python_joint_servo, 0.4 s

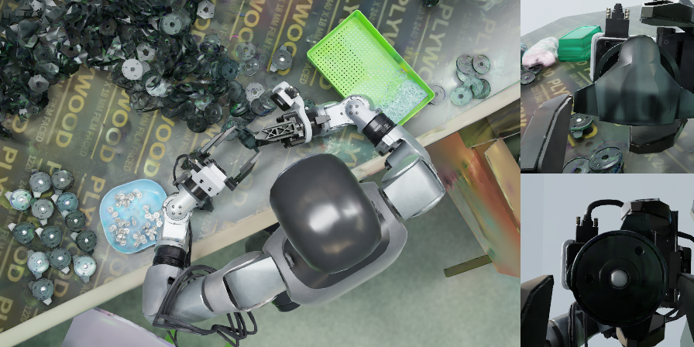R joints -21 -19 11 7 85 60 49, 207 19 159, 21 92 33, 13 31 -94, 60. L joints -20 63 -46 -5 -43 -40 -37, 211 38 154, 23 -97 5, -95 -24 -19, 60. Camera 83 85 1195, 6 -4 -100, -51 -86 1
right.servo_j([-0.373, -0.323, 0.199, 0.130, 1.477, 1.043, 0.847])
right.gripper.move(0.060)
left.servo_j([-0.352, 1.094, -0.802, -0.084, -0.759, -0.698, -0.646])
left.gripper.move(0.060)

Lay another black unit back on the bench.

right.servo_j([-0.382, -0.308, 0.198, 0.128, 1.490, 1.043, 0.816])
right.gripper.move(0.033)
left.gripper.move(0.049)
